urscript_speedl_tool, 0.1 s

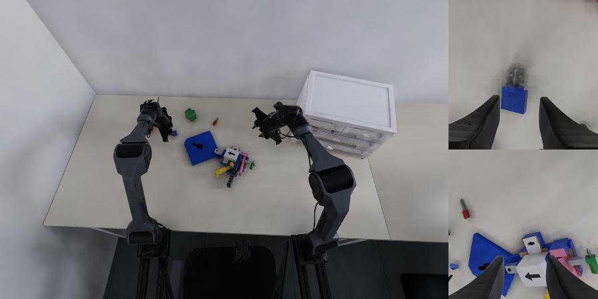R 134 814 507, -33 90 28, 59 43 -68, 34. L -270 942 594, 10 98 20, -13 -18 98, 32. Camera 992, -1 89 46, 100 1 0

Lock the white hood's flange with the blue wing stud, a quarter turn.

speedl(in_tool([0.000, 0.000, 0.000, 0.00, 0.00, 0.00]), a=5) # right
rq_move(167) # right
speedl(in_tool([0.011, -0.003, 0.036, -0.01, 0.04, 0.08]), a=5) # left
rq_move(173) # left
